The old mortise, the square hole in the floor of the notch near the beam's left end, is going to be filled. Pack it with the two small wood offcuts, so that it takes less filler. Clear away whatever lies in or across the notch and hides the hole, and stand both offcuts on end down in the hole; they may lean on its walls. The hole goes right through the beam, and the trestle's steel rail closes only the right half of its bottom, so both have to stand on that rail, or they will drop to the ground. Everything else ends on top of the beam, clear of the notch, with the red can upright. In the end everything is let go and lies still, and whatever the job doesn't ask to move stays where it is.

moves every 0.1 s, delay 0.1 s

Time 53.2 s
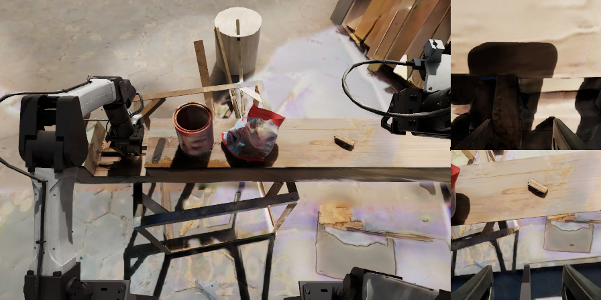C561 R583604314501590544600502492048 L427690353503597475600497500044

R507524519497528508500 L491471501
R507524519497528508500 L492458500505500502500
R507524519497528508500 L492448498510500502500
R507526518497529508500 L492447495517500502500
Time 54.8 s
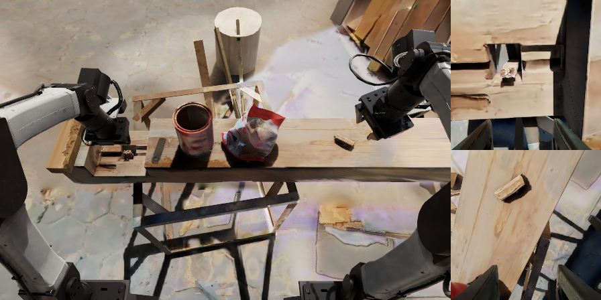C561 R586636334504598520540517410044 L426664348504598519600496498044

R507521517497529508500 L495494503503500502500
R506522516497529509500 L496495502
R506522516496529509500 L497496501
R505523516496529509500 L498498500
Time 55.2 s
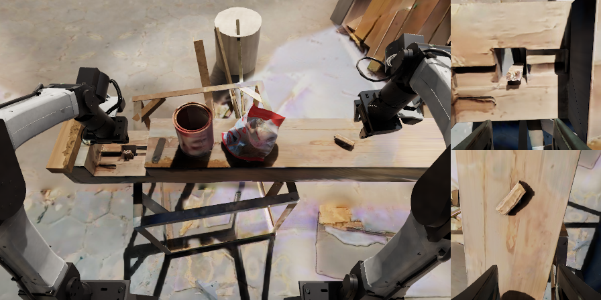C561 R588643340501599516514515402044 L425663348502598522600498498044

R506523516496528509500
R505523515496528509500
R505523515495528509500
R504516511496521507500
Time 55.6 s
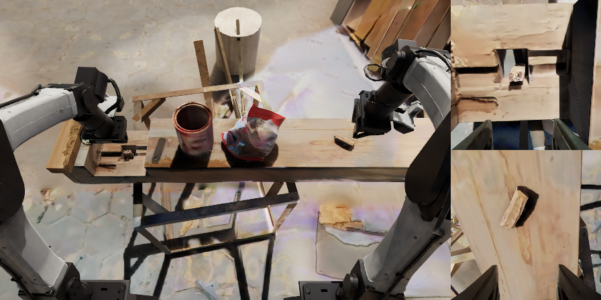C561 R589651345496599512487511402044 L425662348502598522600499498044

R503515509496520506500
R502514507496518506500
R503515508496518506500
R503513505497514505500
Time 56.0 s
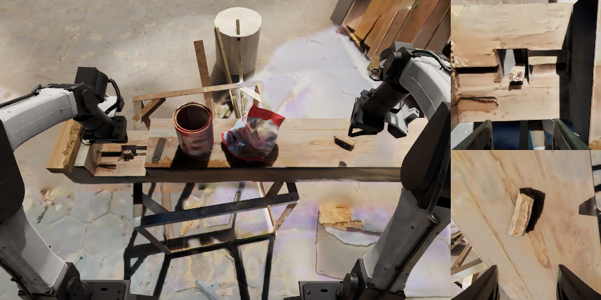C561 R590655349493599511468508405044 L425662348502598522600499498044

R503512502496512504500
R502509502497511504500
R502510503496510504500
R502512503496510504500
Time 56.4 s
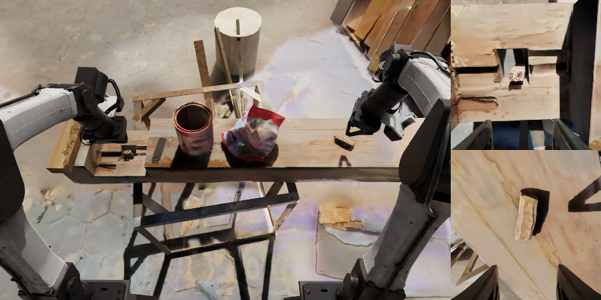C561 R590657351490599511458505409044 L425662348502598522600499498044

R503512502496510504500
R503512501496510504500
R502509500496508503500
R502506500497506502500
